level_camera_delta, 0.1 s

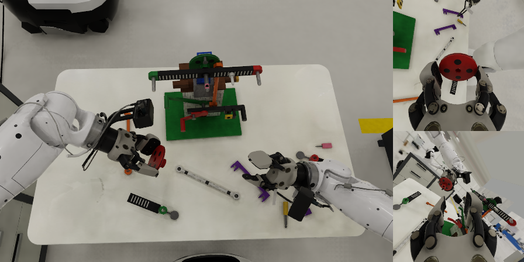R 125 658 184, -93 -36 1, 28 -69 67, 41. L -99 672 210, 81 55 -21, 9 -46 -88, 78. Camera 897, 0 92 39, 100 0 0

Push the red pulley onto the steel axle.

R476497493514490500501 L522492491494498480459
